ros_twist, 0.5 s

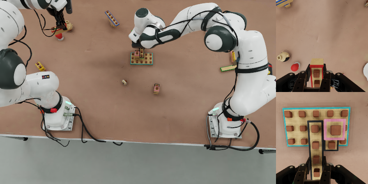R 456 11 40, 6 0 -100, -3 100 0, 32. L 400 462 300, 0 0 -100, -97 -25 0, 32. Camera -307 -3 1138, 36 2 -93, 5 -100 -1

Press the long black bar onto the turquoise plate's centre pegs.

right_twist: {linear: {x: -0.001, y: 0.001, z: -0.010}, angular: {x: 0.00, y: 0.00, z: 0.00}}
right_gripper: {position: 0.000}
left_twist: {linear: {x: 0.000, y: 0.000, z: 0.000}, angular: {x: 0.00, y: 0.00, z: 0.00}}
left_gripper: {position: 0.000}
